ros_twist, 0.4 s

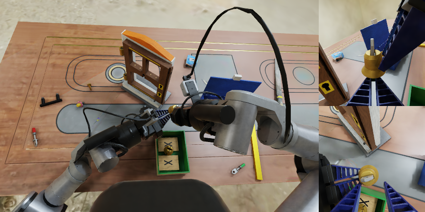R 385 -138 159, 50 25 -83, 30 -95 -11, 41. L 400 -118 127, 50 -86 -9, -86 -48 -14, 9. Camera 141 -7 723, 43 -10 -90, -5 -99 9

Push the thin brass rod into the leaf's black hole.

right_twist: {linear: {x: -0.031, y: -0.106, z: 0.031}, angular: {x: -0.05, y: -0.03, z: -0.16}}
right_gripper: {position: 0.042}
left_twist: {linear: {x: 0.072, y: 0.112, z: 0.101}, angular: {x: -0.15, y: 0.05, z: 0.48}}
left_gripper: {position: 0.000}
